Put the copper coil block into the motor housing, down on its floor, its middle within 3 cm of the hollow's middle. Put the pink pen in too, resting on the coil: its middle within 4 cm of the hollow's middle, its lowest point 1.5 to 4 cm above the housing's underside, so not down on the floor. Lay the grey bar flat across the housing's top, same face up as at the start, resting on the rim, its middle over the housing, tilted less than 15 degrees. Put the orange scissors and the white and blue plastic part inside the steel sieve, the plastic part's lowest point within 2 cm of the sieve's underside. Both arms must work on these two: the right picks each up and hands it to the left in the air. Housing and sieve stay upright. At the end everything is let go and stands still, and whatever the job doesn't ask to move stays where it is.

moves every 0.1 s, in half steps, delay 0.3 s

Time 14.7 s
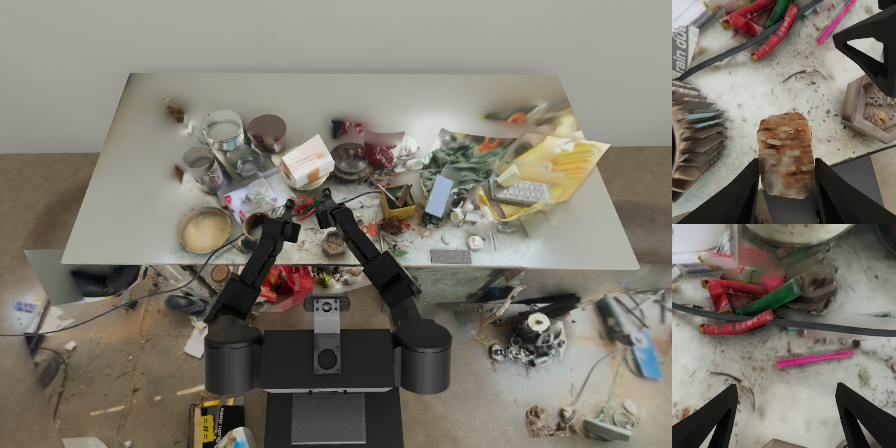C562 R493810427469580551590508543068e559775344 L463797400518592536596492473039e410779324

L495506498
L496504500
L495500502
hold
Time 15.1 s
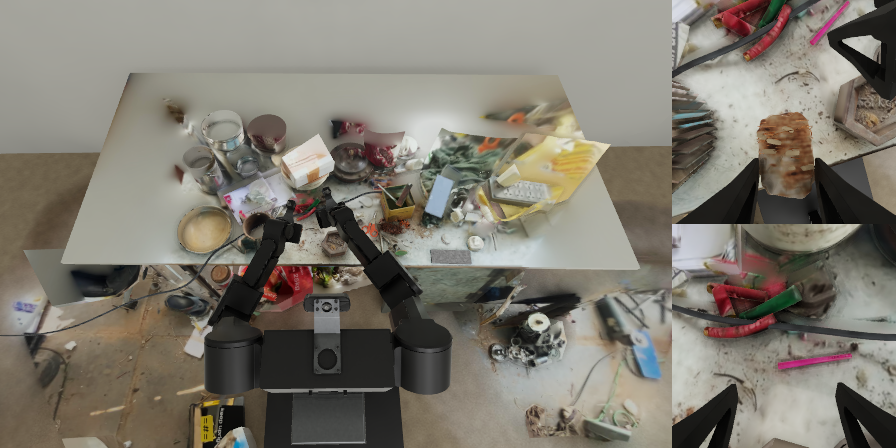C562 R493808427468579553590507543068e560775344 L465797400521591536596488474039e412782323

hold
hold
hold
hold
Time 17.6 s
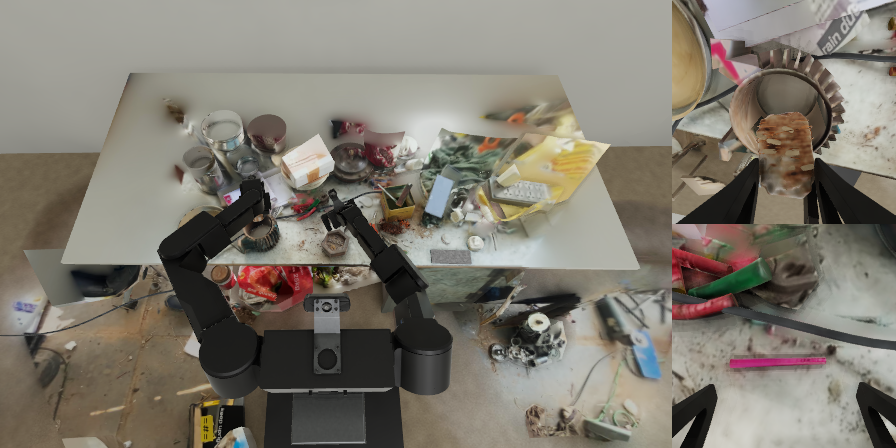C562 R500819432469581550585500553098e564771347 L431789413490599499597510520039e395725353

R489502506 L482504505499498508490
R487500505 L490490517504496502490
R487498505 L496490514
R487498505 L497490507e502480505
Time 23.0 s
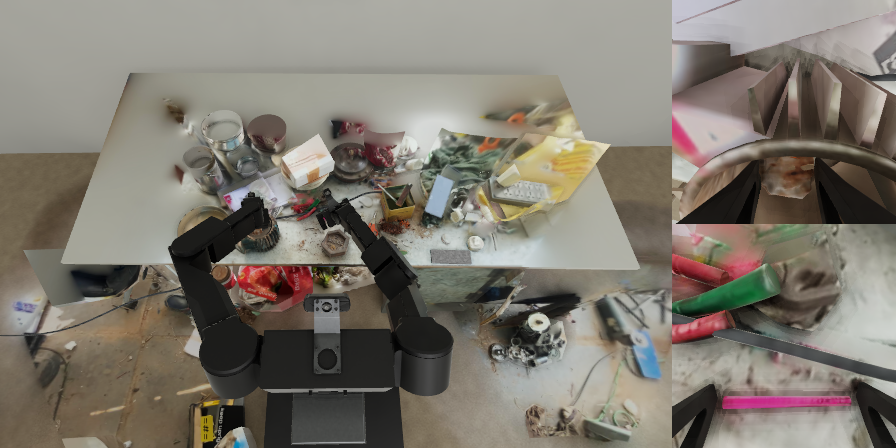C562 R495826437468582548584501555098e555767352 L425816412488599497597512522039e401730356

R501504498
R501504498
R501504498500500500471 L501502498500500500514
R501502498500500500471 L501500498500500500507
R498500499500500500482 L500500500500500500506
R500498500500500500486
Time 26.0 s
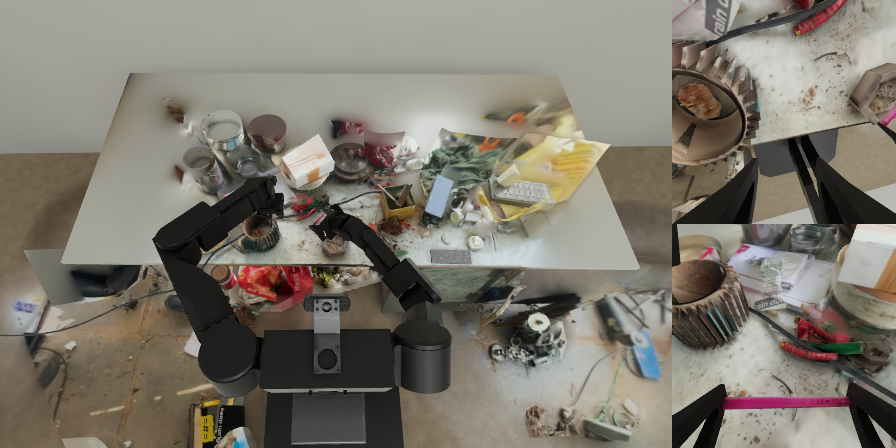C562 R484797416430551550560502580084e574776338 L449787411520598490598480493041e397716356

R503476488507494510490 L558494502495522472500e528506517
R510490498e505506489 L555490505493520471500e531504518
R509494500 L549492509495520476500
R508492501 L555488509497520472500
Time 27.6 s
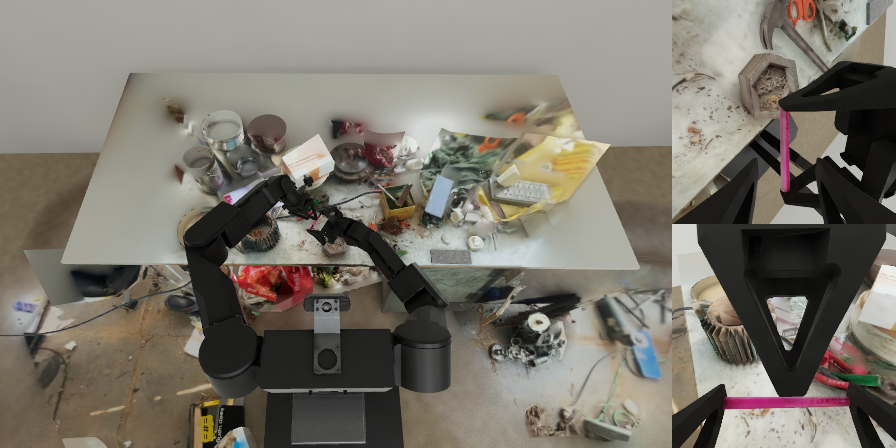C562 R482788408418534545548500588084e578777334 L481786409556577470568436463041e410726362

L505510494
L500508496
L499506497
L499506497
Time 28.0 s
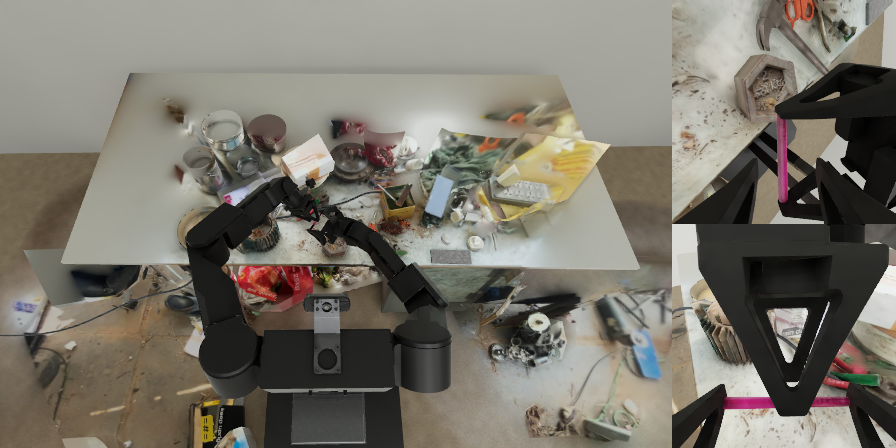C562 R482788408418534546548500588084e578777334 L483787408557576470567435464041e411727362

L499506497
L499506497
L499504497
hold
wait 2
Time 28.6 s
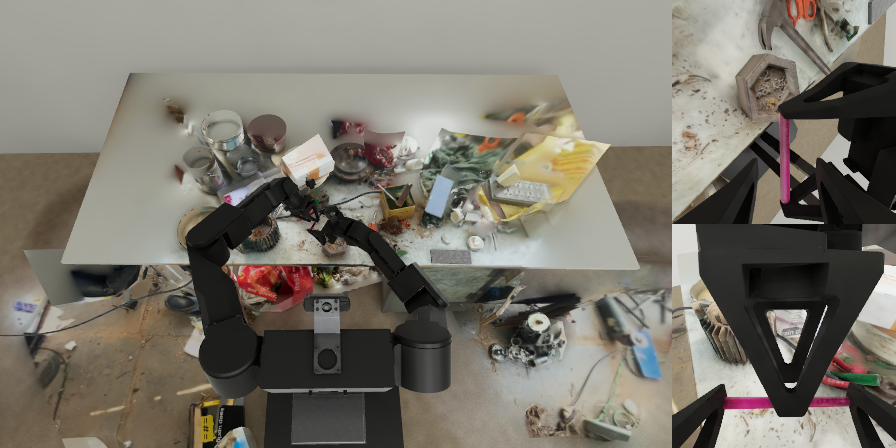C562 R482788408418534546548500587084e578777334 L483788408556577470568436463041e411727362

L504506495
L505510494
L508512488
L509510491
L505504494
hold
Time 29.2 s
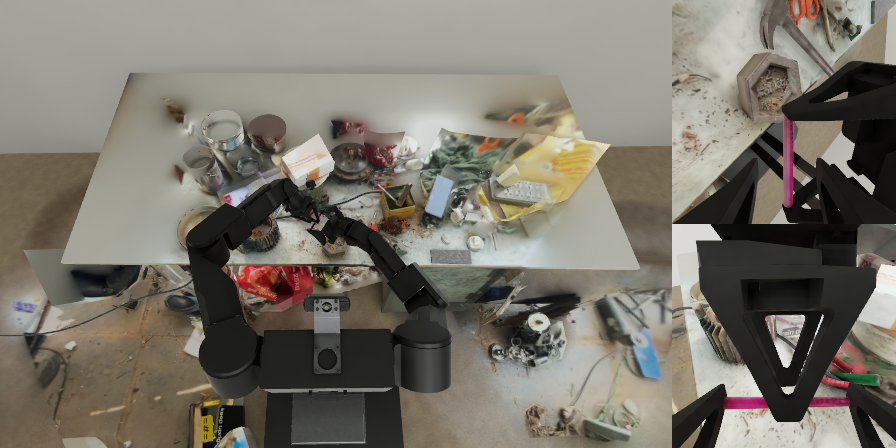C562 R482788408418534546548500587084e578777334 L483790408556577470568436464041e411728362

hold
hold
L502498501498500499460
L500498500498500499460
L501498503500500500475
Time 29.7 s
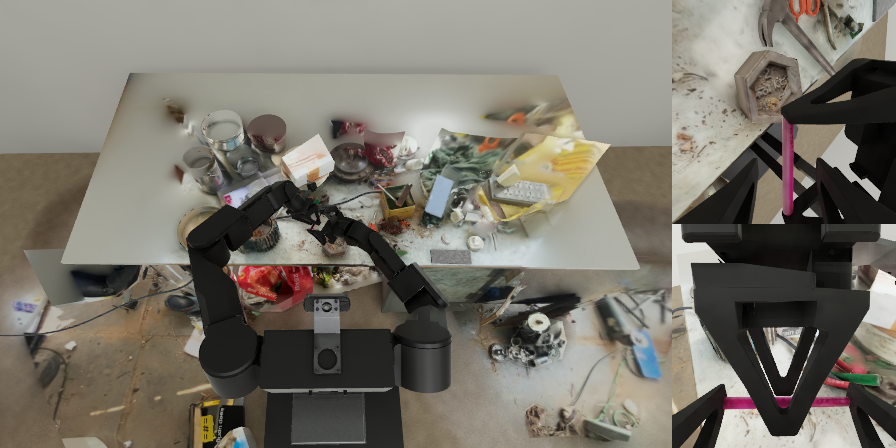C562 R482788408418534546548500587084e578777334 L484791407556577469568436464041e411729362

L499498502501500498495
L501498503501500498495
L499498502498500499495
hold
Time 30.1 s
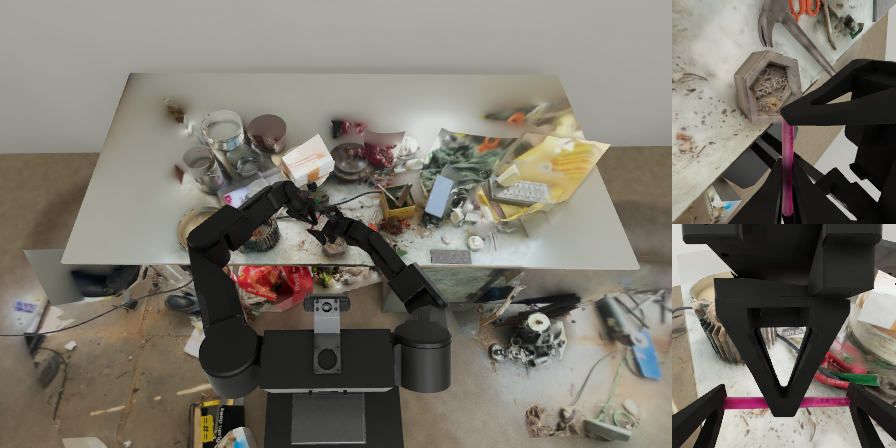C562 R482788408418534546548500588084e578777334 L484791407556577469568436464006e411729362

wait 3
R498502499500500500516
R498500499500500500516
R498502499500500500513
hold
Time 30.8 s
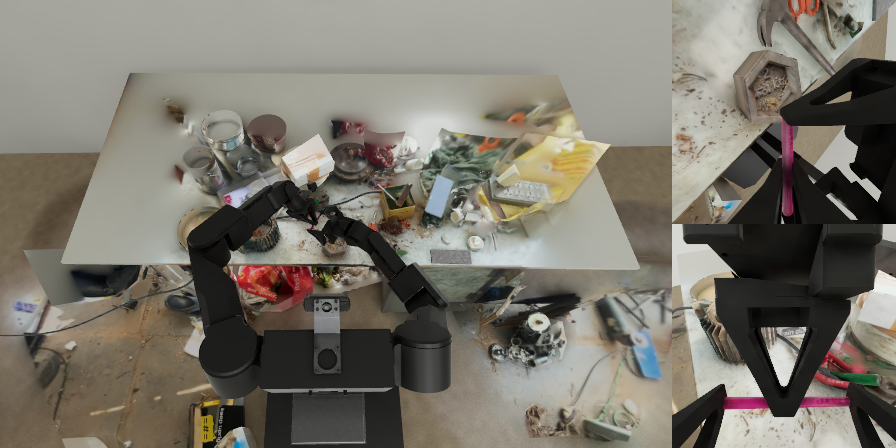C562 R482788408418534546548500588085e578777334 L484791406556577469568436463006e411729362

hold
hold
hold
R518492489 L489490504
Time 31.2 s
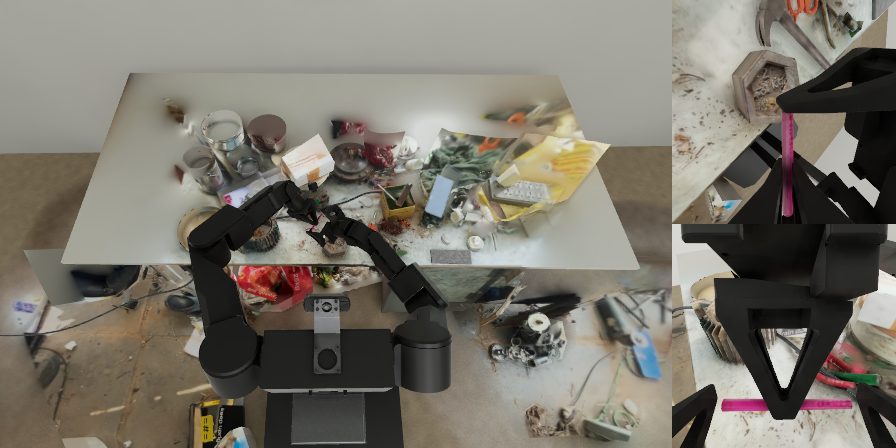C562 R482788408418534546548500588098e579777334 L484791406556577469567436463006e412729362

R539484478 L483480508
R559474472 L471466515504500502495
R569472474501500498500 L459454523506502501495
R570476477501496494500 L448452527512506503495
R571480479500496491500 L446460526513508506495
R575492490499496488500 L450476519514510508495
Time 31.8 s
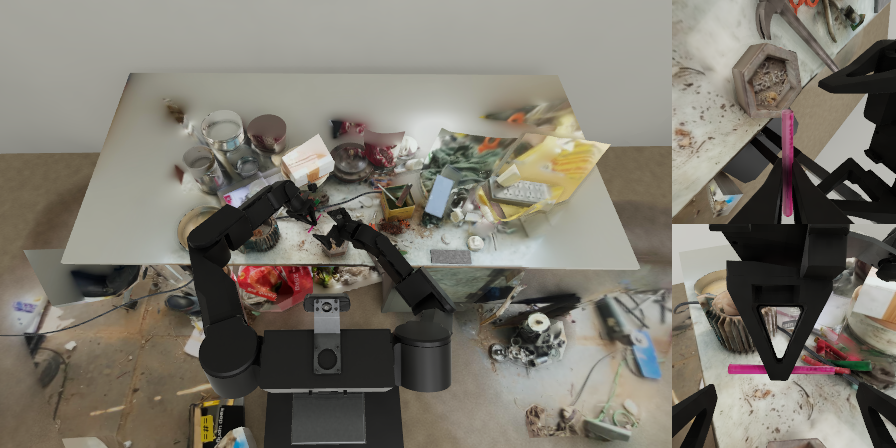C562 R488787405418535546549500587098e584777330 L483790406554577466567436463006e411729362

R576498493498494486500 L448488518515512511495
R576504497497494483491 L446492513515514511495e487458501
R576500501497496483491 L445492515517514512495e488454501
R576498506497496483495 L441486513516514514495
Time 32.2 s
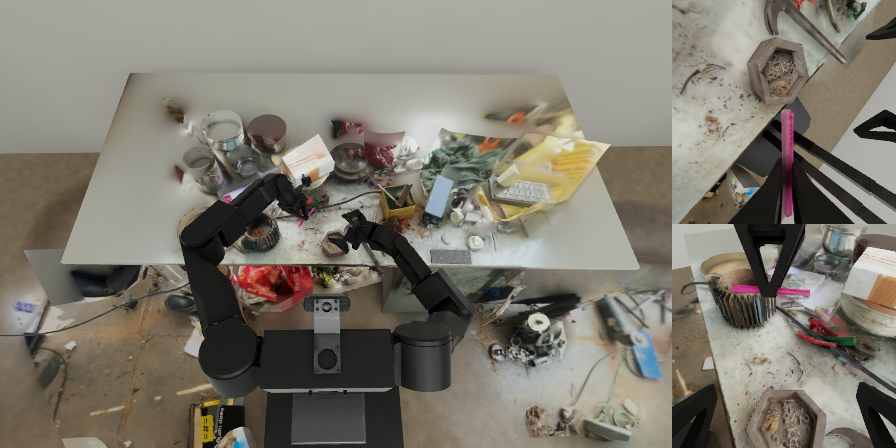C562 R501786400419540542545498589098e595773326 L476785408551580467565440454006e408724361

R578496507498496484500 L444488512515512511495
R582502508497496483500 L445494510515514511495
R584508507496496480500 L445492510515514511495e490458498
R584508509496498480500e533464495 L446488513515514511495e494452499
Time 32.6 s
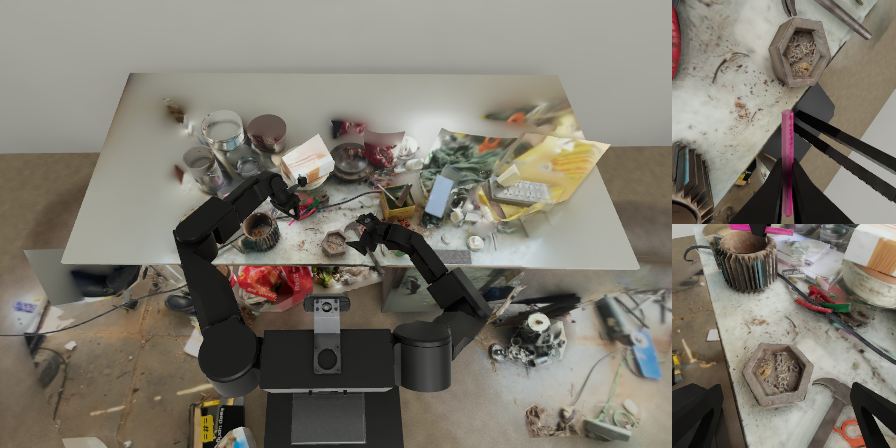C562 R517789397423553535539496592089e606765324 L467785409540586470561450439006e406718362

R581508506495498482500e529466493 L441484515516514514495
R580506508494498484500 L446488513517514512495
R587504511497498483500 L444494508514514513495
R586502513497498481493 L448488509515514511495
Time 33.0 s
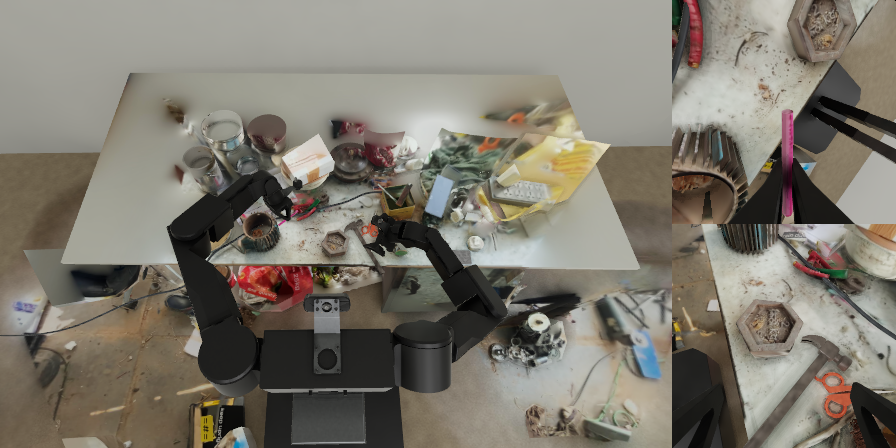C562 R530791396428563530534494594089e613759323 L459786409531591472556459428006e405714361

R583510507496498480493 L451486511516514509495e489460495
R581508506495498482500 L450486508516514509495e490458493
R583506507495498482500 L444486508516516514495
R587508506496498480500 L447488505515516511495
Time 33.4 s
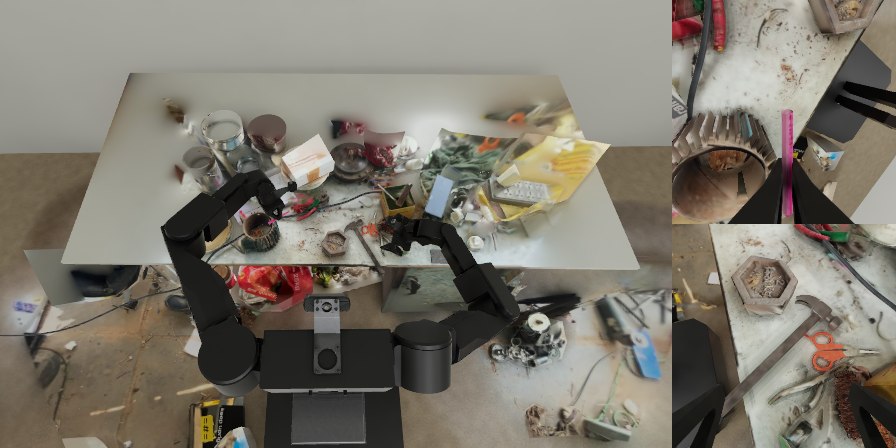C562 R544793395434571525529493595087e618752321 L451787410522595478550470419006e403712360

R587508506496498480500 L453490503513516510495
R587508506496498480500 L458486501513518510495
R586506508496500480500 L459486503514518508495
R585506506496500480500 L457486503514518508495
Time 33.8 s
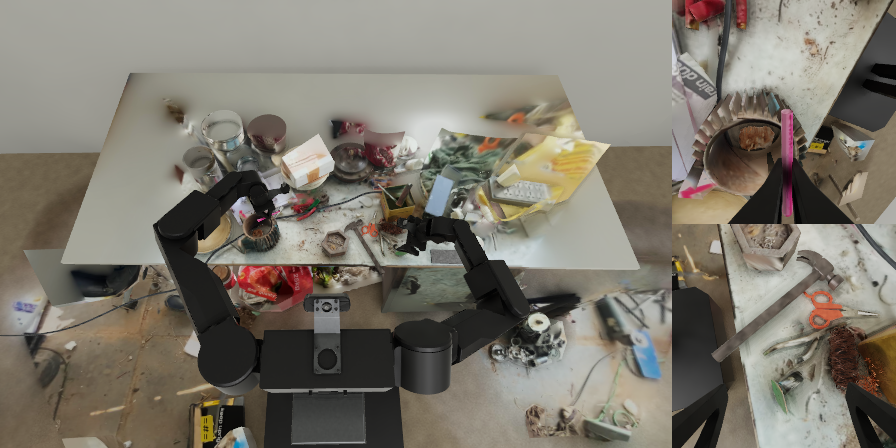C562 R560796393443580518522494597083e622746321 L441787411512598486541482411006e401707359

R586506504496498480500 L454488504515516511495
R586504504495498482492 L464496501512514508495
R585504506497500483492 L471506500511512505495
R583504505497500483495 L482522501507508503495
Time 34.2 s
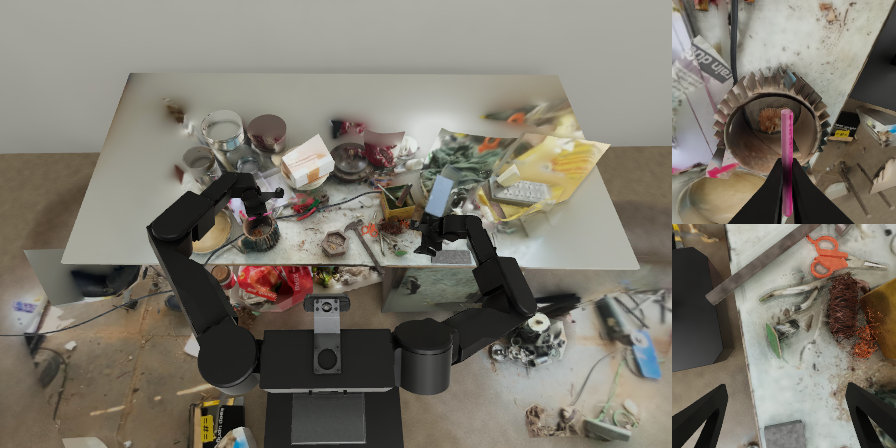C562 R575799392454588513517494598083e624741321 L433788412504600494530493405006e398706357

R584502503497500483500 L492532494
R583494511498500484500e507466510 L493542490
R581492510498500484500e508460512 L495538491
R585496501496498480500 L494518499
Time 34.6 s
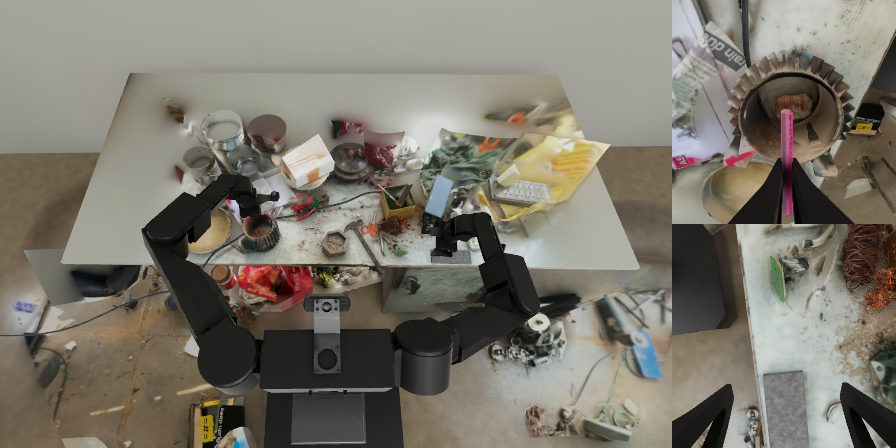C562 R588802390465593507511496599075e625739321 L428789414500600501524501403006e396705356

R580504497495498482500 L497506501
R576504497496498485500
R574500501498498486500e505446518
R553494500499500488500e505450513
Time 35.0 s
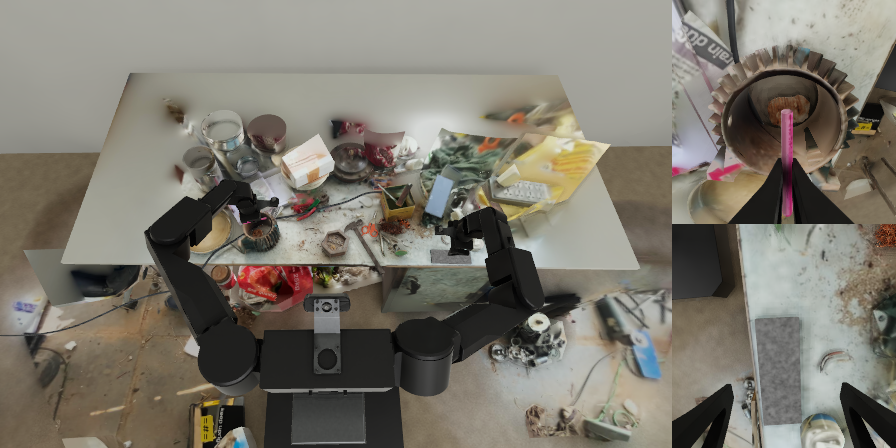C562 R605804390478598504506497600075e625733324 L427796412500600499523499403006e396709356

R548506495497500488500
R538520498497500492500
R537524497495500491500
R524512504501502494500
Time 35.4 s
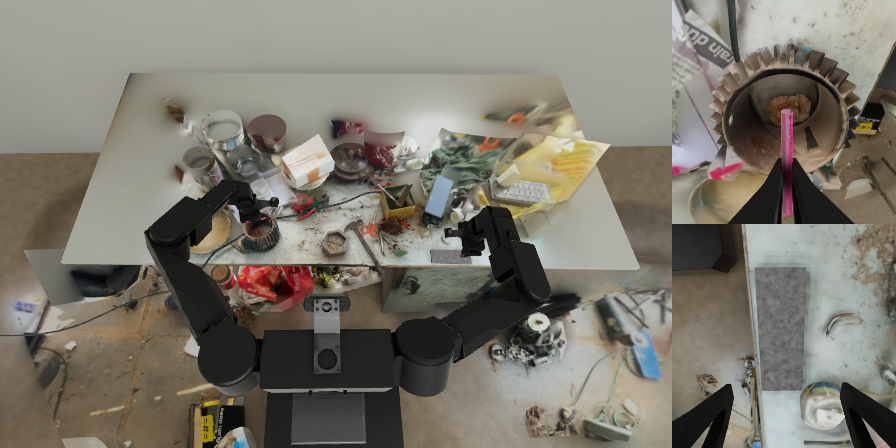C562 R615805390486599501503499600075e626726326 L427796412500600500523500403006e396709356

R507510510
R498514510e493490516
R497516507e491490520
R503512503
